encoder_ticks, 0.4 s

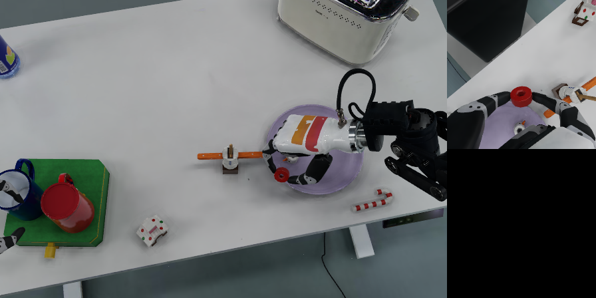R joints 88 -41 -31 74 -67 0 33, 402 -143 129, -31 38 -87, 65 76 10, 25, tips -8 108 204, -9 157 208, -16 119 145, -37 124 145, -55 128 144. L joints -44 75 -19 -88 68 -2 -24, 393 308 184, -5 -62 -78, 98 -19 8, 44, tips -16 112 185, -12 183 187, 1 134 131, 21 141 129, 39 150 128. Camera 148 9 948, 37 -7 -93, -18 -98 0
3053,1586,1699,2891,1291,2053,2426,25,-8,108,204,-9,157,208,-16,119,145,-37,124,145,-55,128,144,1548,2906,1830,1042,2824,2029,1776,44,-16,112,185,-12,183,187,1,134,131,21,141,129,39,150,128

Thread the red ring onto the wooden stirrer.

2997,1602,1744,2863,1454,2108,2402,0,-8,108,204,-9,157,208,-16,119,145,-37,124,145,-55,128,144,1548,2906,1830,1042,2824,2029,1776,50,-16,113,185,-12,183,187,1,134,131,21,141,129,39,150,128
